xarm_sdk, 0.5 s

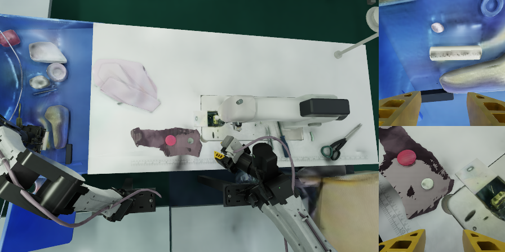R 171 -97 81, 45 55 -70, 77 -63 0, 33. L 202 512 -6, -3 -5 -100, 98 -18 -2, 40. Camera 147 197 936, 12 -21 -97, -2 -98 21
right.set_servo_cartesian([170.8, -96.8, 80.6, -179.9, -45.6, 50.7])
right.set_gripper_position(299)
left.set_servo_cartesian([202.1, 511.9, -6.1, -179.1, 3.2, 80.0])
left.set_gripper_position(363)

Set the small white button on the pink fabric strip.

right.set_servo_cartesian([170.7, -96.5, 80.6, -179.9, -45.7, 50.8])
right.set_gripper_position(296)
left.set_servo_cartesian([204.0, 544.3, -24.2, -179.5, 1.3, 83.4])
left.set_gripper_position(357)
